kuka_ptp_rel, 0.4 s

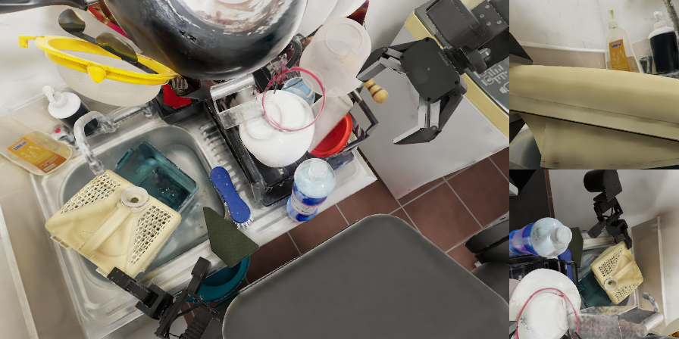R joints 9 -69 -44 -147 -50 66 76, 274 -228 359, 9 70 -71, 99 -15 -1, 107. L joints 33 17 -34 -114 -89 69 10, 296 298 58, 86 51 -5, -13 13 -98, 42. Camera 159 36 792, 27 -15 -95, -49 -87 0

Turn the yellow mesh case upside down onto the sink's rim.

L: PTP_REL {A1 0.16, A2 0.12, A3 -0.01, A4 -0.06, A5 0.27, A6 0.09, A7 0.47}
L: GRIP(0.0)
